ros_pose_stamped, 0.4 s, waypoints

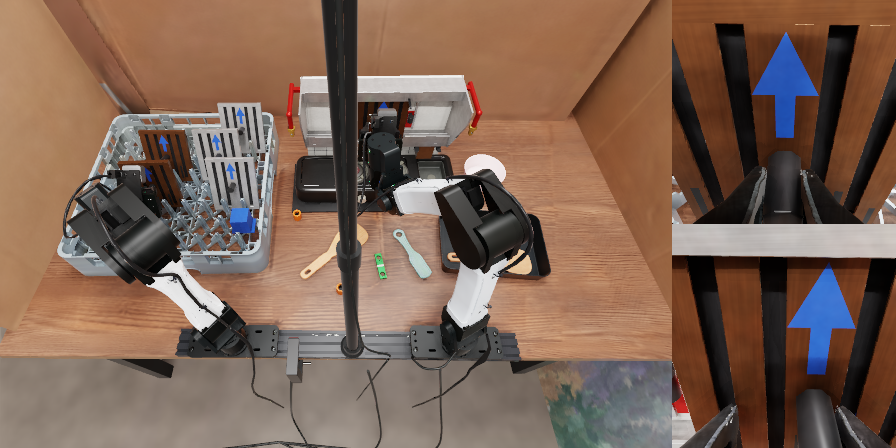R 482 -80 228, 99 0 -11, 0 -100 1, 42. L 360 506 121, 89 6 -45, 6 -100 -2, 16. Camera -196 12 880, 52 1 -86, 1 -100 -1
right_pose: {position: {x: 0.4822, y: -0.0805, z: 0.2276}, orientation: {x: 0.746, y: 0.005, z: 0.665, w: 0.005}}
right_gripper: {position: 0.0416}
left_pose: {position: {x: 0.3604, y: 0.5062, z: 0.1212}, orientation: {x: -0.851, y: -0.021, z: -0.523, w: 0.024}}
left_gripper: {position: 0.0163}

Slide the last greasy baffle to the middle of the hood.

right_pose: {position: {x: 0.4812, y: -0.0784, z: 0.2266}, orientation: {x: 0.747, y: 0.005, z: 0.664, w: 0.002}}
right_gripper: {position: 0.0418}
left_pose: {position: {x: 0.3629, y: 0.4985, z: 0.1179}, orientation: {x: -0.851, y: -0.009, z: -0.525, w: 0.011}}
left_gripper: {position: 0.0000}
